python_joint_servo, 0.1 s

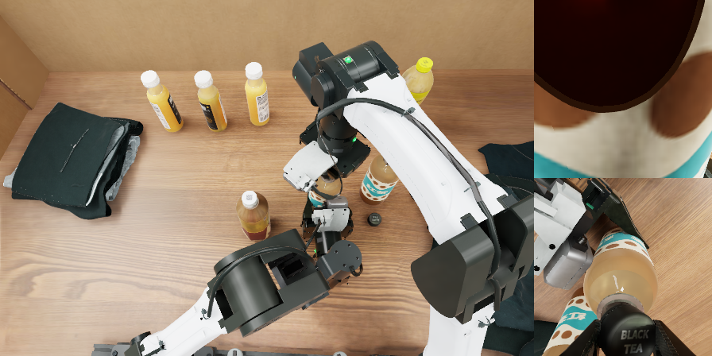R joints 29 118 119 -90 -1 -108, 344 -63 201, 1 1 -100, 70 72 1, 33. L joints -62 140 55 76 -65 -5, 352 -66 53, 100 7 -6, 7 -100 -6, 59. Camera 49 8 752, 44 7 -89, 4 -100 -6
right.servo_j([0.510, 2.057, 2.072, -1.569, -0.014, -1.877])
right.gripper.move(0.033)
left.servo_j([-1.075, 2.448, 0.964, 1.320, -1.128, -0.088])
left.gripper.move(0.059)

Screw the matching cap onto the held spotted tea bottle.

right.servo_j([0.507, 2.068, 2.036, -1.549, -0.014, -1.404])
right.gripper.move(0.021)
left.servo_j([-1.073, 2.421, 0.967, 1.321, -1.144, -0.092])
left.gripper.move(0.056)
